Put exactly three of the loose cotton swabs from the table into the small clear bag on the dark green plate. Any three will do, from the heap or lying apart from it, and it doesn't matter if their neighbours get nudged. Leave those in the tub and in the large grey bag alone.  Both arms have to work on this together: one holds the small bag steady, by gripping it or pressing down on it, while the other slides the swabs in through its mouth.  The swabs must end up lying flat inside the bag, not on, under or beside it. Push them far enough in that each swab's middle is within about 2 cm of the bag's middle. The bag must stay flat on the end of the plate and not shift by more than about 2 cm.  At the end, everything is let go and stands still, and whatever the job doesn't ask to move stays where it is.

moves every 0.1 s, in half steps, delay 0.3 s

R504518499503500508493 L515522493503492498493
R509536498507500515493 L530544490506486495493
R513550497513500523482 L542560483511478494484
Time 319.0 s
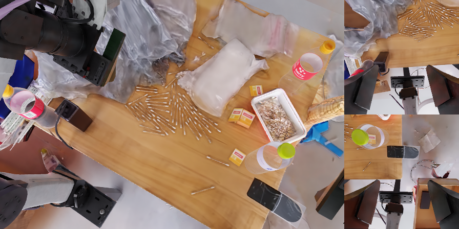C572 R575615246522588542587502450087 L461615315527588540584499445087

R511548501518498524486 L549552488519472493488
R508544507524494524491 L550546496525468490492
R499522511522492516500 L535526509523470490500
R498520514525490516486 L533528513523468490488
R500526513525490519486 L539532511524468489488
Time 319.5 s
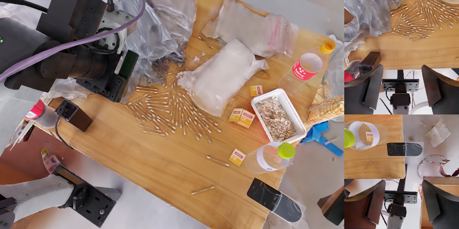C572 R579626243513591540583513445067 L468628310524588540587499450070

R503540508524494524492 L546548497523468490493
R502528509520494520500 L534530501520472490500
R501532514522492521487 L533528507523468490488
R504540515523492523486 L536532507524466489488
R505552509525492529491 L544548499525466490492
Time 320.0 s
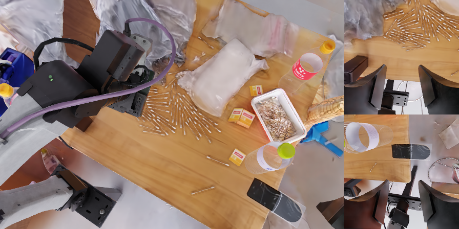C572 R581635242502588548579528446053 L476640306520585549592501461058

R503540510521492524500 L532532503521470491500
R503536513523492523487 L535532509523468490487
R503536513523492523487 L537540509522466493488
R502548509525494529492 L544562499520466497492
R499538508521494524500 L532550503518470497500
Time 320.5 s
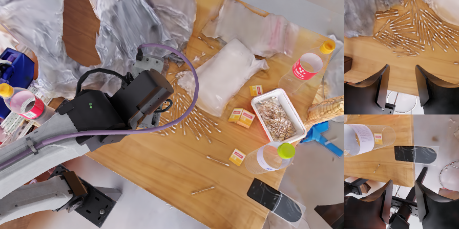C572 R584645242490583555574543448037 L484650304515580559597501474044

R499538508522494526486 L531546504519468495482
R500536510524494524486 L534546504521468494482
R501548507526496530491 L543560497520468497489
R495538506522496526500 L529550498517472499500
R496540508522496526488 L529546498519474498500
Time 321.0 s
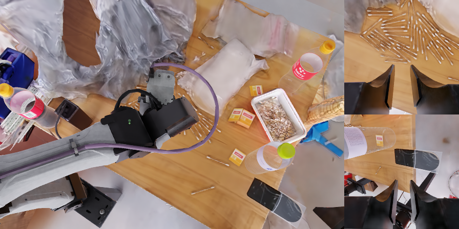C572 R587655242480576562568556453017 L492661301507575566599501488023

R496540511523496523488 L532538498518478497500
R496546508523498523500 L536538497516482498500
R492542506520498523500 L536530500514484499500
R493522508518498517500 L531510507515486496500
R493514511517500512500 L529502508514490495500
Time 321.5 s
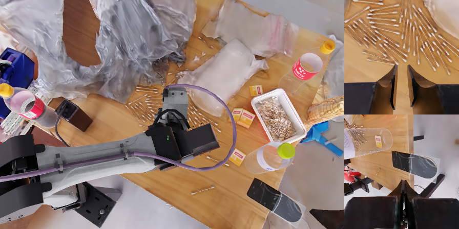C572 R589666241470568567560568458000 L500674298498571570600503500017

R490510510514500512500 L524500504510492497500
R488510507511500511500 L521502504510494500500
R486510505511500511500 L520502503508496501500
R486508505510502513500 L515502503510496503500
R486506505510502513500 L514500505510498503500
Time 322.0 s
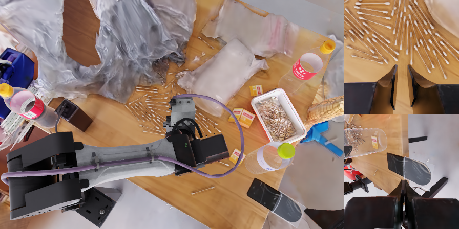C572 R590674241467564569558572461000 L505680296495569572600501506017

R486506505510502513500 L515500506510498503500
R486506505510502513500 L514500505510498503500
R485502504510502513500 L511496507508498504500
R486496505510502513500 L508492507508498504500
R485492504510502513500 L503490508508498504500
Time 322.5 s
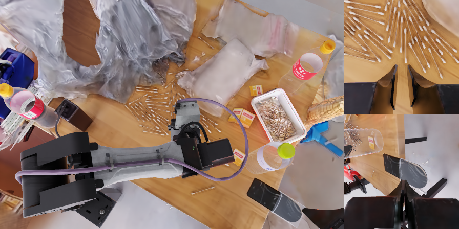C572 R590677242466563570558572462000 L508682295495569572600500507017

R484492505508500514500 L501490507508498504500
R484492505508500514500 L498492507508500507500
R484492505508502514500 L498492507508500507500
R485488504507502512500 L496492505506500505500
R486488501506502511500 L492496503504500505500
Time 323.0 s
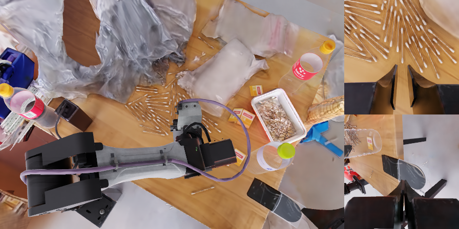C572 R590678242467563570558573463000 L510683296496569573600499507017

R487492500502500509500 L491498502
R489496499501500507500 L492500499
R493498498 L493500501
L494500499
hold
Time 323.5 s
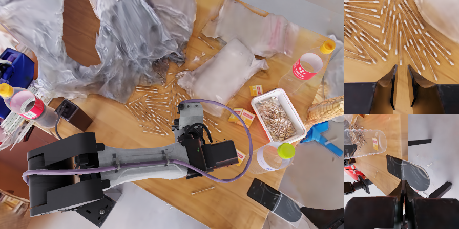C572 R589677242464558573554576465000 L510682296495566575600499507017

hold
hold
hold
R503516498 L500512503
R504528495 L501522507500496500500
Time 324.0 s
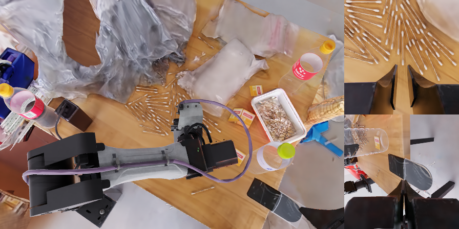C572 R588677242463558573553578465000 L509682296494566575600501507017

R504538495 L501528507
R506538495 L502532506
R512532499501498492500 L505524509
R514528499501498489500 L506520508501498494500
R513528500501498489500 L503520508501498494500
R511526501500500490500 L501522507
R511526501501500492500 L498524507
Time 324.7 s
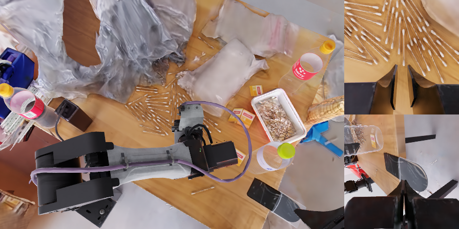C572 R587682241461557572550579464000 L509685296492566574600503508017

R514524502501500492500 L495522506
R514522502499500493500 L494520505
R511518501499500493500 L494518505
R511512501501500492500 L494518505
R511510501501500492500 L494518505
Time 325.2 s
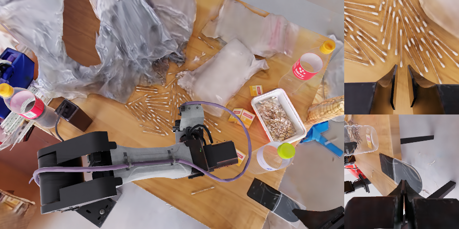C572 R587685241462557573550579465000 L510686297493566575600501508017

R511510501501500492500 L495514504
R511510501500500490500 L498508501
R511510501498498491500
R511510501498498491500 L499504498
R510510500498498491500 L496504498
